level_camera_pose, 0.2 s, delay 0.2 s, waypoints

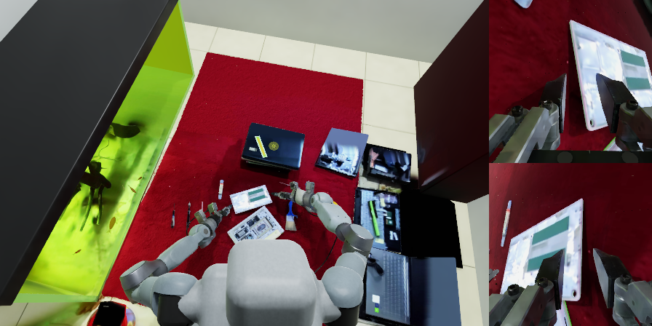R 190 1494 540, -71 61 35, 69 70 19, 28. L -61 1501 467, 44 62 65, 70 -69 19, 27. Camera 1538, 1 90 44, 100 -1 0
R547874385429561535569570519028 L485875367544562565570431519027

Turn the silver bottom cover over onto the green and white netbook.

L485874369544561566569430519028
